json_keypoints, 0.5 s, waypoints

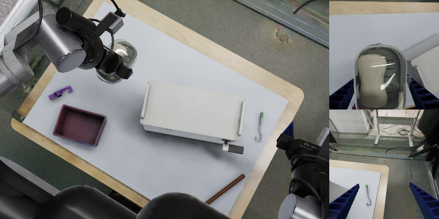R 445 -221 227, 81 13 -58, 15 -99 0, 103. L 357 314 203, 32 -21 -92, -10 -98 19, 95. Camera 149 44 1125, 17 10 -98, 50 -86 0
{"right": {"points": [347.8, -236.4, 296.2, 435.0, -160.3, 226.8, 454.1, -282.2, 226.8]}, "left": {"points": [317.8, 339.5, 313.3, 351.0, 257.9, 213.6, 362.1, 370.4, 191.6]}}

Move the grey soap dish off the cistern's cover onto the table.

{"left": {"points": [309.5, 391.6, 229.7, 367.8, 331.5, 129.2, 342.5, 430.3, 109.2]}}
